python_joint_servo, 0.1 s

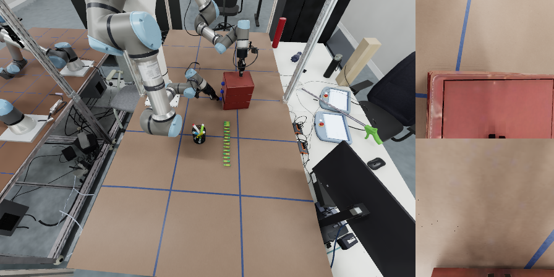R joints 14 -58 91 -66 61 -111, 436 -58 41, 63 10 -77, -15 99 0, 16. L joints -46 -145 -75 -115 -128 -81, 597 -12 232, 6 -42 -90, 14 -89 43, 8. Camera 431 -1133 1009, -4 58 -82, 100 6 0
right.servo_j([0.243, -1.009, 1.580, -1.157, 1.073, -1.939])
right.gripper.move(0.016)
left.servo_j([-0.805, -2.535, -1.313, -2.011, -2.235, -1.414])
left.gripper.move(0.008)

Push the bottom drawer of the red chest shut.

right.servo_j([0.252, -1.005, 1.571, -1.147, 1.079, -1.944])
right.gripper.move(0.015)
